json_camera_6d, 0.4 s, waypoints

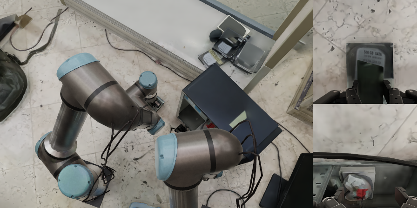R 179 151 1334, 44 -11 89, -64 -73 23, 87. L -36 -8 1433, -1 29 96, -75 -64 19, 45. Camera 1436, 0 -30 -96
{"right": {"position": [0.179, 0.151, 1.334], "rotation": [-0.628, 0.674, 0.390, -0.644, -0.731, 0.226], "gripper": 0.087}, "left": {"position": [-0.036, -0.008, 1.433], "rotation": [-0.665, 0.712, -0.225, -0.747, -0.637, 0.190], "gripper": 0.045}}

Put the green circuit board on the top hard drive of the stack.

{"right": {"position": [0.179, 0.151, 1.334], "rotation": [-0.627, 0.674, 0.390, -0.644, -0.731, 0.227], "gripper": 0.087}, "left": {"position": [-0.037, -0.001, 1.465], "rotation": [-0.651, 0.724, -0.227, -0.759, -0.624, 0.187], "gripper": 0.005}}
